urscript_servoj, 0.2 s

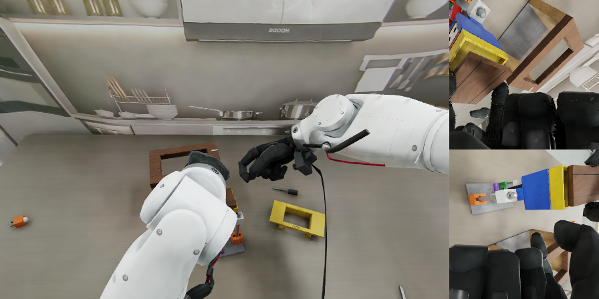R joints 4 -61 -36 -59 68 -8 45, 491 -56 225, -61 78 -14, -46 -20 87, 18, tips -17 -135 176, -16 -165 176, -15 -132 119, 0 -126 108, 13 -127 98. L joints 77 -93 -54 -120 116 -8 -79, 426 22 240, 3 -17 -98, 98 18 0, 41, tips -22 125 192, -12 176 185, -9 142 118, 2 139 106, 16 129 87. Camera 96 -6 694, 72 1 -69, 3 -100 1
servoj([0.0715, -1.0671, -0.6348, -1.0384, 1.1838, -0.1390, 0.7909]) # right
rq_move(207) # right
set_thumb([-0.017, -0.135, 0.176]) # right
set_index([-0.016, -0.165, 0.176]) # right
set_middle([-0.015, -0.132, 0.119]) # right
set_ring([0.000, -0.126, 0.108]) # right
set_little([0.013, -0.127, 0.098]) # right
servoj([1.3500, -1.6179, -0.9407, -2.0970, 2.0218, -0.1481, -1.3853]) # left
rq_move(151) # left
set_thumb([-0.022, 0.125, 0.192]) # left
set_index([-0.012, 0.176, 0.185]) # left
set_middle([-0.009, 0.142, 0.118]) # left
set_ring([0.002, 0.139, 0.106]) # left
set_little([0.016, 0.129, 0.087]) # left

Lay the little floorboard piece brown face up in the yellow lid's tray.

rq_move(204) # right
set_index([-0.016, -0.165, 0.175]) # right
servoj([1.3574, -1.6157, -0.9515, -2.0914, 2.0043, -0.1493, -1.3701]) # left
rq_move(168) # left
